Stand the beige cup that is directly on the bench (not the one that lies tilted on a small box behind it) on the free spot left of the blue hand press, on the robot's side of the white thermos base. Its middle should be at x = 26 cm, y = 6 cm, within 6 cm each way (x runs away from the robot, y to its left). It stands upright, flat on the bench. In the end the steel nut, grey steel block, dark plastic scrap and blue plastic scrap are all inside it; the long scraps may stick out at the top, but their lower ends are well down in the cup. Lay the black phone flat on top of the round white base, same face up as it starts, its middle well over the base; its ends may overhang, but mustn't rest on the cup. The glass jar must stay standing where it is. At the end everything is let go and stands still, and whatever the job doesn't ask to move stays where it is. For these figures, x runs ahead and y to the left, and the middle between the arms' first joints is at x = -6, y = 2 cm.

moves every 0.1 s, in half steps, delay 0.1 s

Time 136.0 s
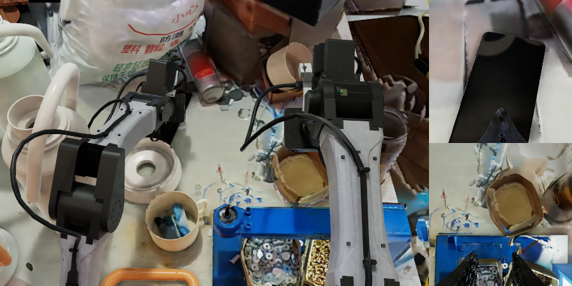C555 R539658362499590544600501501029 L469710423503575566600501495000

L501460508508500497500
L501460508508500497500
L501460508508500497500
L501460508508500497500
L501460508508500497500
L501460508508500499500
L501464508508500499500
L501470506506500499500
L499478506
L499482506
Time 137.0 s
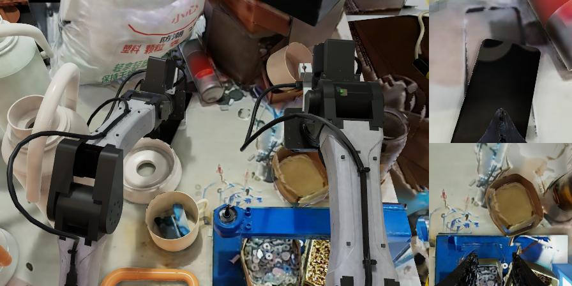C555 R539658362499590544600501501029 L470708423503574567600500495000

L499484506
L499484506
L499482506
L499484506
L499482506
L499484506
L499482506
L499482506
L499484506
L499484506504500500540
L499484506504500500540
L499482506504500498540
L499482506504500498540
L499484506504500500540
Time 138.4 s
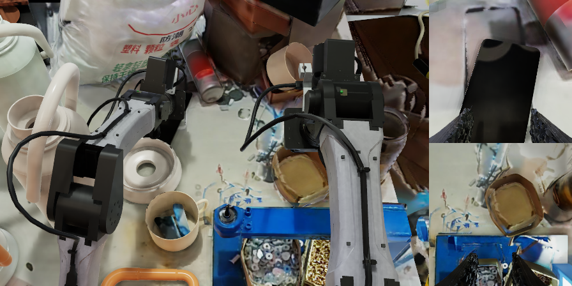C555 R539658362499590544600501501029 L470707423504574567600500495056

L499484506504500500529
L499484506504500500512
L499484506504500500505
L499484506
L499484506
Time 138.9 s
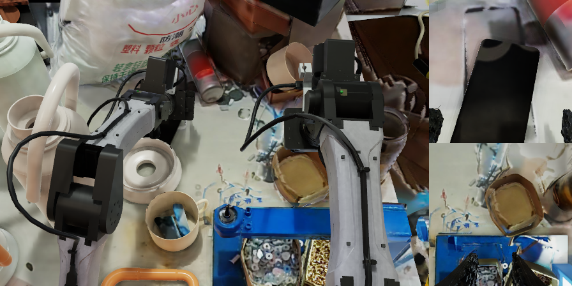C555 R539658362499590544600501501029 L470707423504574567600500495093

L499484506
L500486504
L498490504
L494520499496506502500
L488544499490512501500
L488556497486516500500
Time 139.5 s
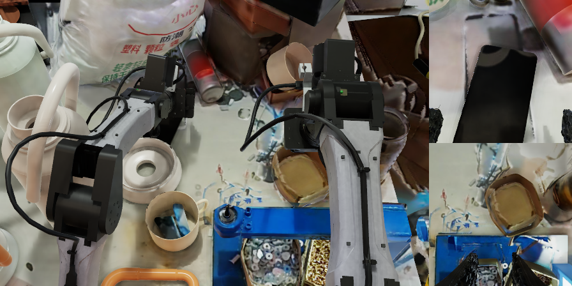C555 R539658362499590544600501501029 L470706424505573568600500493093

L490568499486512500500
L488580499486506500500
L490594497486504502500
L493602495484502502500
L493606495484502502500
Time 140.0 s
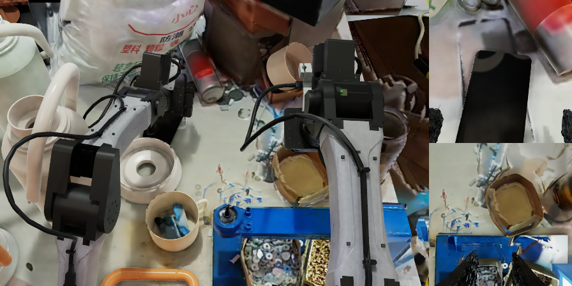C555 R539658362499590544600501501029 L470705425510572568599500486093

L491606495484500502500
L491602495486500502500
L491600495486500500500
L489600495486500500500
L489596491484500502500
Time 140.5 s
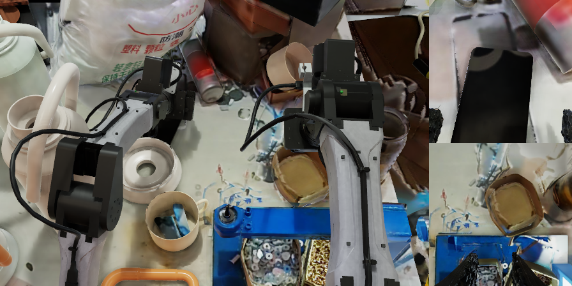C555 R539658362499590544600501501029 L471709426510573568599500485093

L487594488484498502500
L487590488484498502500
L487588488484498502500
L487588488484498502500
L487588488484498502500
L487588488484498502500
L487586488484498502500
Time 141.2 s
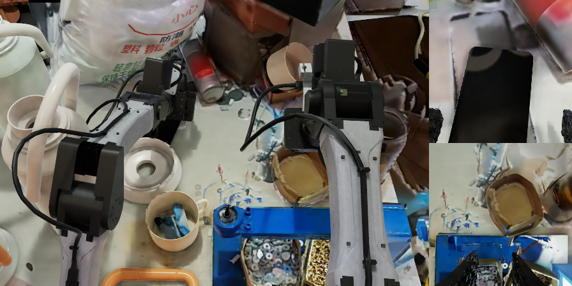C555 R539658362499590544600501501029 L471710426510573568599500485093

L488578486486498502500
L489556489490498501500
L493534491494500499500
L495532489494500499500
L493534489492500501500
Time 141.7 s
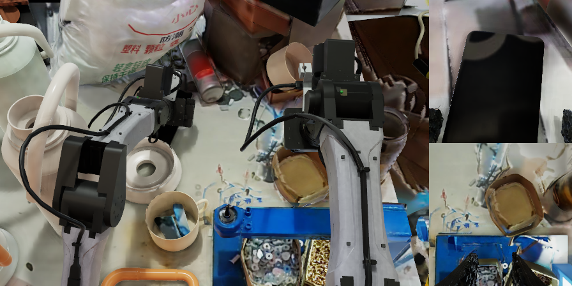C555 R539658362499590544600501501029 L470717426510575566599500486093

L493534487492500501500
L493534487492500501500
L493534487492500501500
L493534487492500501500
L493534487492500501500
L493534487492500501500
L497532488492500501500
L499526490494500501500
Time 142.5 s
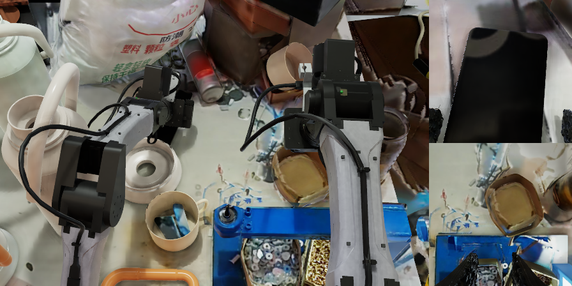C555 R539658362499590544600501501029 L469718426510576565599500486093

L501516494
L500508496
L502504498
L502504498
L502504498
L502504498
L502504498
L502504498
hold
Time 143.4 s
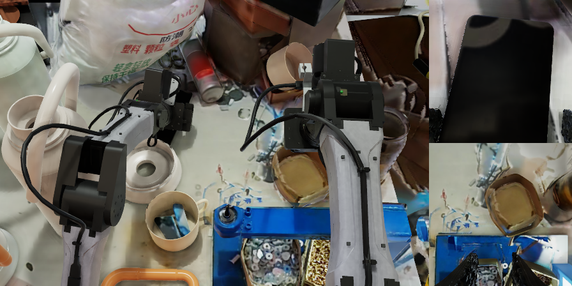C555 R539658362499590544600501501029 L469720425509577563599500486093

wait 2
L500500500500500500492
L500498500500500500492
L500498500500500500484
L500498500500500500484
L502498500500500500484
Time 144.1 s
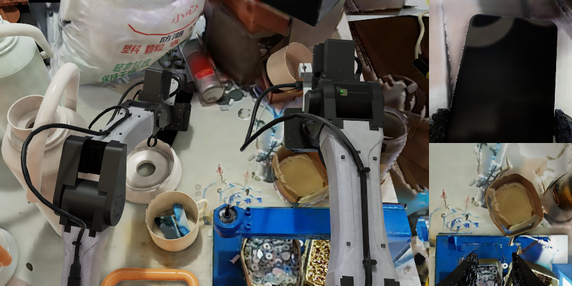C555 R539658362499590544600501501029 L469720425509577563599500486080

L502498500500500500484
L500498500500500500492
L500498500500500500492
L502498500500500500492
hold
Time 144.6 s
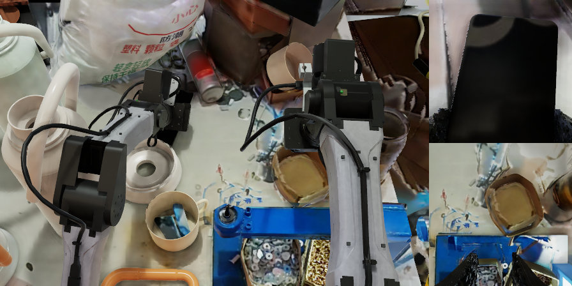C555 R539658362499590544600501501029 L469720425509577563599500486079

L502454500504500498490
L504410500510500497490
L506370499514500498490
L508328499519500496490
L510332501519500496490
L510340513525500495490
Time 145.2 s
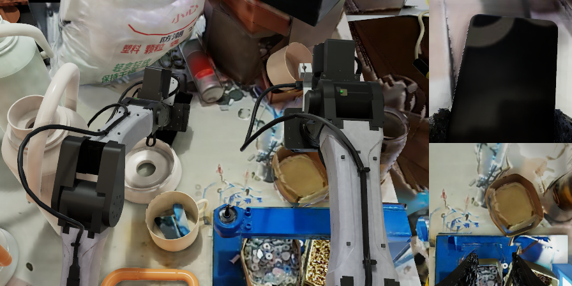C555 R539658362499590544600501501029 L469718423509579561599500486079

L510358519525500495490
L510334515527500493490
L510342515527500493490
L512342518529500493490
L512350520529500493490
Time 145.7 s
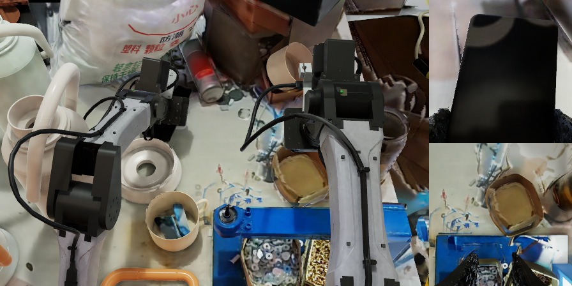C555 R539658362499590544600501501029 L468712422509579561599500486079

L514320518531500492490
L512330516531500494490
L510336515531498494490
L508350515529498493490
L513324506527498493490
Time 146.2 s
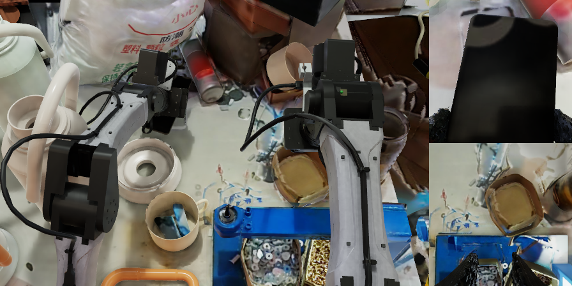C555 R539658362499590544600501501029 L468704423509576564599500486079

L514334504525498493490
L511340505527498493490
L511356505527498493490
L517330496527500493490
L516338498525500493490
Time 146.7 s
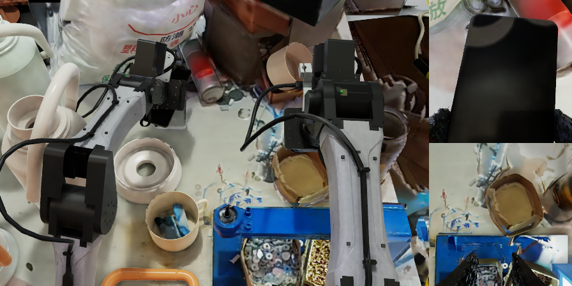C555 R539658362499590544600501501029 L468698423509576565599500486079

L516340500527498493490
L516352502527498493490
L514398500519498494490
L512436501513498495490
L512458503510498497490
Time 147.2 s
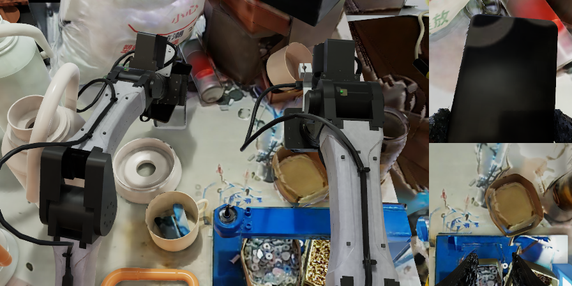C555 R539658362499590544600501501029 L469693423510575565599500485079

L511460505510498497490
L511476505506498497490
L511490505
L511500505502498498490
L511506505
L511502507502498498490
L513494508
L511488507506498499490
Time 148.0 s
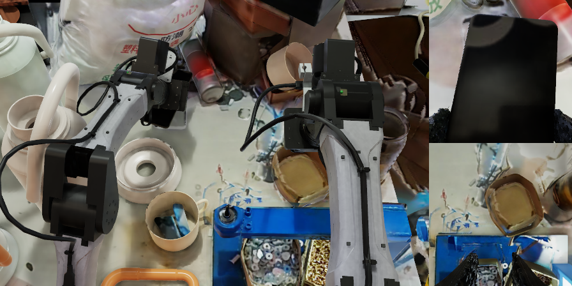C555 R539658362499590544600501501029 L469698422509578562599500485079

L511488509506498497490
L511490509506498499490
L511492509506498499490
L513484510506498497490
L513478510508498497490
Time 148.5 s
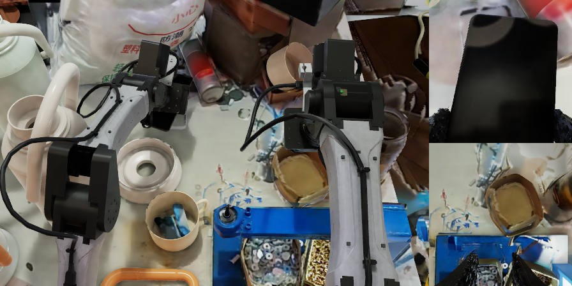C555 R539658362499590544600501501029 L469702422509579560599500485079

L513472510508498497490
L513470510508498497490
L513470510510498497490
L513468510510498497490
L511468509510498497490
L513468510510498497490
L511468509510498497490
L513468510510498497490
L513468510510498497490
L511468509510498497490
L513468510510498497490
L504430486510484497490
L496390465510468497490
L489378440510456497490
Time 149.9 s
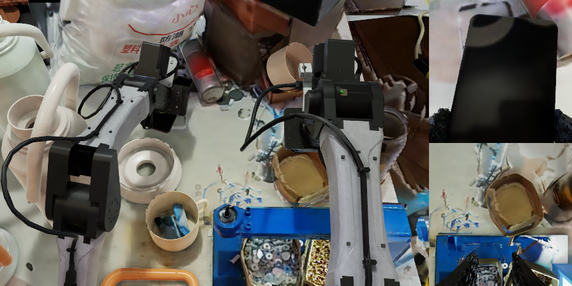C555 R539658362499590544600501501029 L469703421508581559599500487079

L490368450516462498490
L480358445522458499490
L476374463522462499490
L467402444518454500490
L462418429516448500490
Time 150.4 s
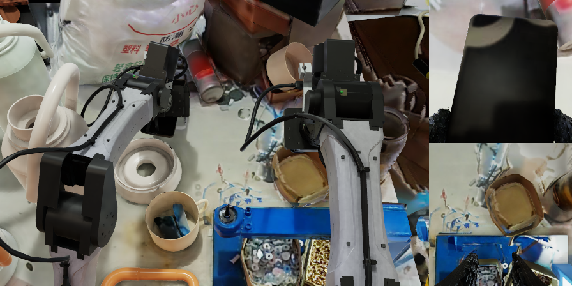C555 R539658362499590544600501501029 L468695411496581559600501505079

L467426436516454500490
L468424434520452500490
L464424433524448501490
L465426439524452501490
L465432439524450501490
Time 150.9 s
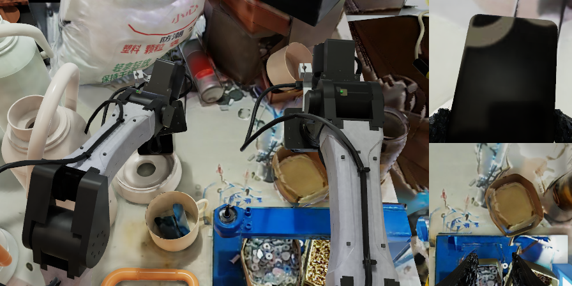C555 R539658362499590544600501501029 L464696398481582554596504528079

L462440433524448501490
L462446435522452503490
L467468444520458502490
L471488456522464503490
L475504461522468503490
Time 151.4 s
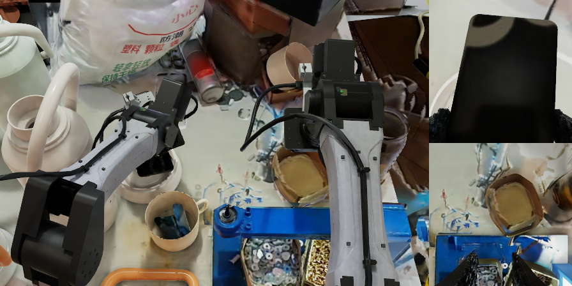C555 R539658362499590544600501501029 L460699386469581550588505547079

L483488478524474503490
L490474501528482501490
L494466515532486500490
L493478511528488501490
L493482505522490503490
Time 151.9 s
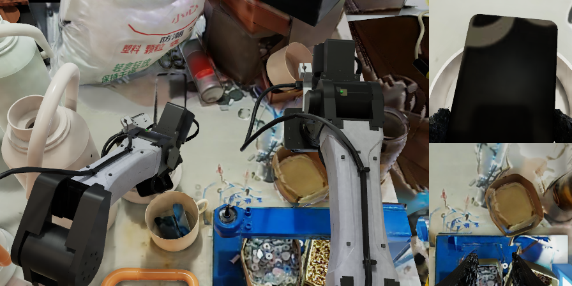C555 R539658362499590544600501501029 L458708381464580548584504555079

L494484499516492504490
L495488495512492503490
L495492491509494505490
L495496489505494505490
L495500487503494504490
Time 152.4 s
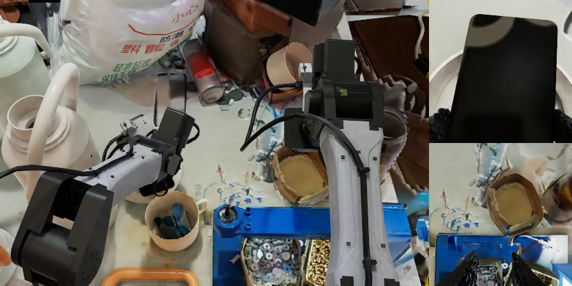C555 R539658362499590544600501501029 L458709383464577553582500557079

L495506487503494504490
L495508487503494504490
L496506485502494504490
L496506485
L496506485
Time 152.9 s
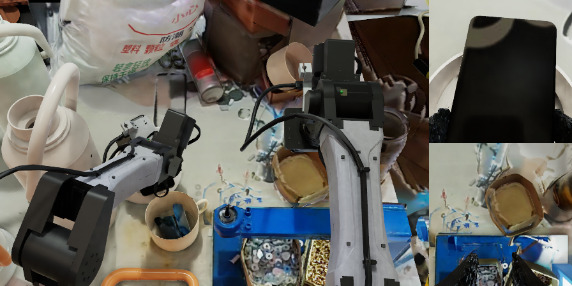C555 R539658362499590544600501501029 L458709383463575554582500557079

L496508485
L496508485
L496508485
L496506485
L496508485
L496506485
L496508485
L496508485
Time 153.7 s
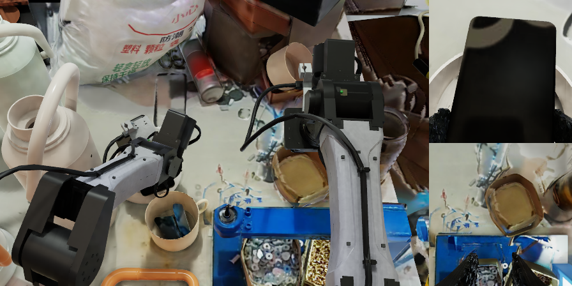C555 R539658362499590544600501501029 L458709383462575554582500557079

L496508485
L496508485
L496506485500496500516
L496506485498496500516
L497504488498498500512
L502490500
L502490500
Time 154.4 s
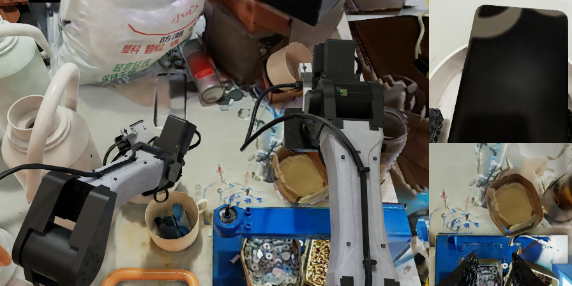C555 R539658362499590544600501501029 L457711381461575553581501558093

L502490500
L503452494504500498500
L505416491506500497500
L506380487509500495500
L508346487513500493500
L509326491517500494500
L509324489517500494500
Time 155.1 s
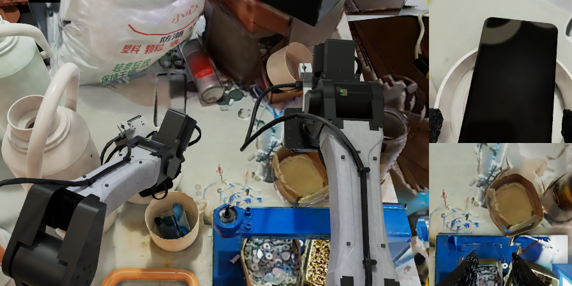C555 R539658362499590544600501501029 L458702379462575554581499559093

L508334481510500497500
L507342475
L501394478500500504500
L494442479497500506500
L488480480493498507500
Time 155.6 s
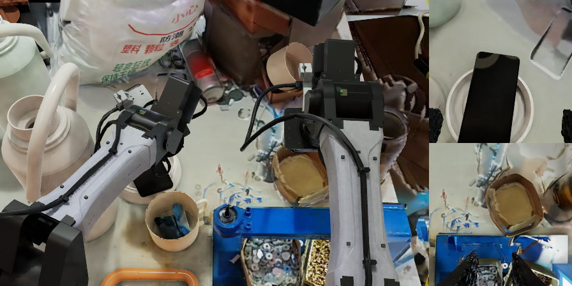C555 R539658362499590544600501501029 L462681379465574558581494558093

L490488487495498507500
L491490493497500506500
L494494497497500506500
L494498497497500506500
L494504497495500507500
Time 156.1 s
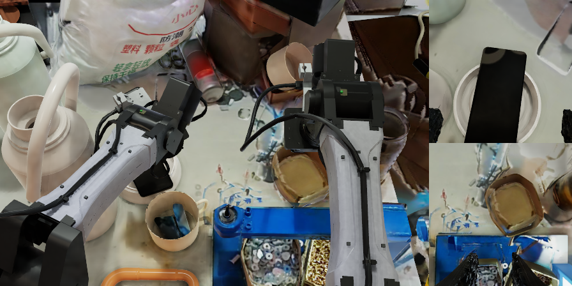C555 R539658362499590544600501501029 L461682378463575555581497558093

L494506497495500507500
L494502497497500506500
L494496497499500506500
L494490497
L494486499
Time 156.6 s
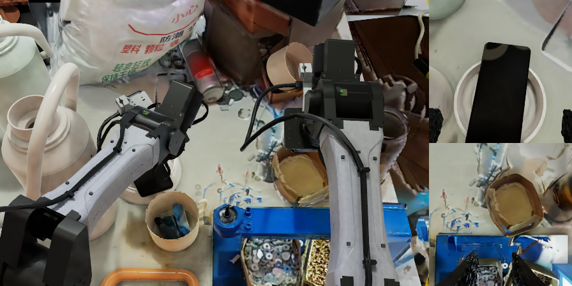C555 R539658362499590544600501501029 L461684378462576553581499558093

L494486499
L496484500
L496484502
L496484502
L496484502
L496484502
L496484502
L496484502
L496484502
L496486500
L498486500
L500488500
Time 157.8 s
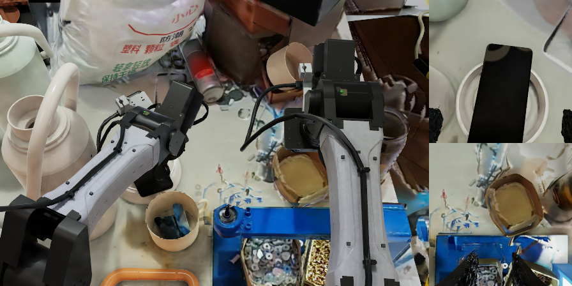C555 R539658362499590544600501501029 L461684378461575553581500559093

L500488500
L500488500
L500488500
L500488500
L500488502
L500488502
L500488502
L500488502
L500488502
L500488502
L500488502
L500490500
L500494500
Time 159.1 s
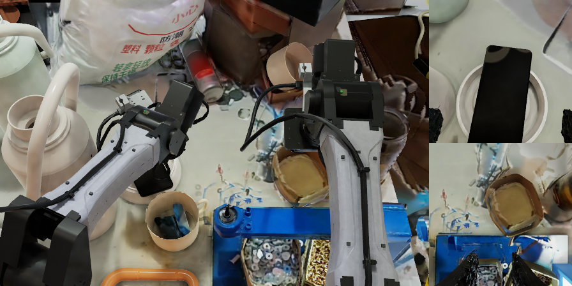C555 R539658362499590544600501501029 L461683378461575553581500559093

L500496500
L500496500
L500496500
L500496500
L500496500
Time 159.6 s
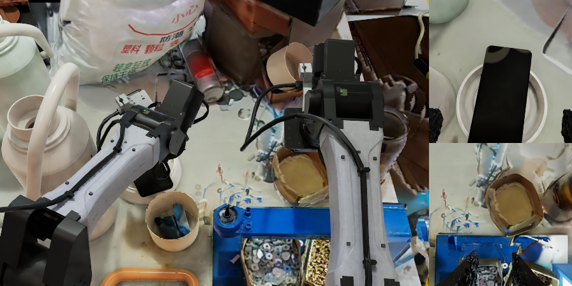C555 R539658362499590544600501501029 L461683378461575553581500559093

done
